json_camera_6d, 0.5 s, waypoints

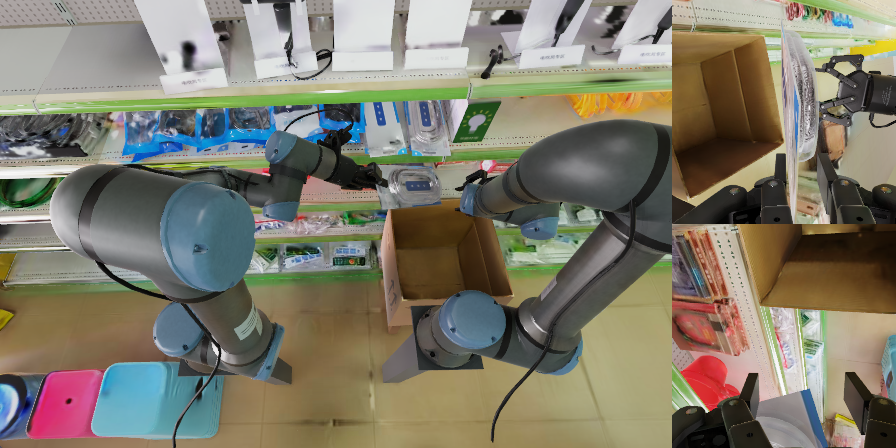R 383 -76 1085, -48 15 87, -9 97 -21, 60. L 118 -106 935, 80 20 56, 60 -23 -77, 23. Camera 953, -2 -46 -89
{"right": {"position": [0.383, -0.076, 1.085], "rotation": [0.873, 0.179, 0.454, -0.089, 0.973, -0.212], "gripper": 0.060}, "left": {"position": [0.118, -0.106, 0.935], "rotation": [0.025, -0.951, 0.307, 0.595, -0.233, -0.769], "gripper": 0.023}}

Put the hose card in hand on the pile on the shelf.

{"right": {"position": [0.382, -0.080, 1.083], "rotation": [0.892, 0.161, 0.423, -0.107, 0.983, -0.149], "gripper": 0.060}, "left": {"position": [0.109, -0.146, 0.933], "rotation": [-0.191, -0.950, 0.248, 0.461, -0.310, -0.831], "gripper": 0.000}}
